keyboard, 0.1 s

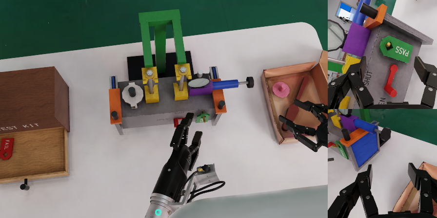R 326 773 276, -64 42 64, 71 1 70, 59. L 87 848 264, 36 24 90, 35 86 -38, 79. Camera 980, 0 94 34, 100 0 0

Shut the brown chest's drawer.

-
